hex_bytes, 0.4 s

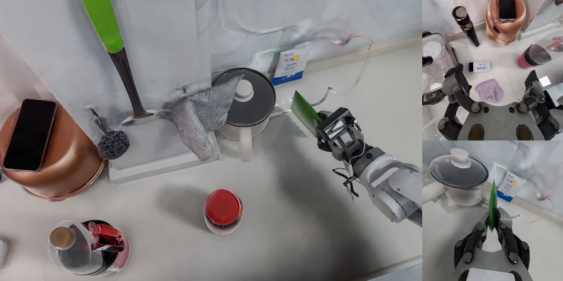R 254 717 362, -49 31 81, 77 -27 57, 9. L -472 563 -11, 8 60 80, 99 1 -11, 121. Camera 866, 0 92 39, 100 0 0

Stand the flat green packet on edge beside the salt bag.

85281BA237D17678BEFFD800800800800800800000
